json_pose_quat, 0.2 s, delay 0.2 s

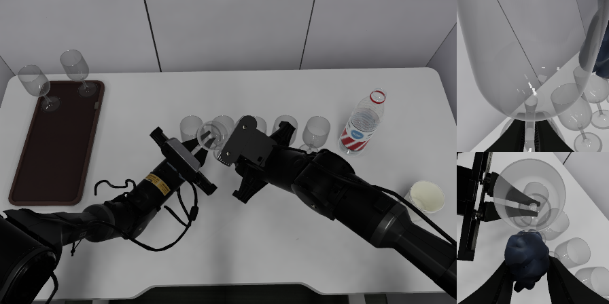R 314 -22 260, 55 42 -72, 78 -56 27, 26. L 385 46 190, 78 -61 -12, -59 -68 -44, 7. Camera -4 1 866, 47 0 -88, 0 -100 0
{"right": {"position": [0.314, -0.022, 0.260], "rotation": [0.049, -0.802, -0.464, -0.373], "gripper": 0.026}, "left": {"position": [0.385, 0.046, 0.190], "rotation": [0.066, 0.633, -0.397, 0.662], "gripper": 0.007}}

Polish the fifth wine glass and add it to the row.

{"right": {"position": [0.305, -0.020, 0.279], "rotation": [0.049, -0.803, -0.469, -0.365], "gripper": 0.000}, "left": {"position": [0.384, 0.045, 0.191], "rotation": [0.070, 0.628, -0.399, 0.665], "gripper": 0.000}}
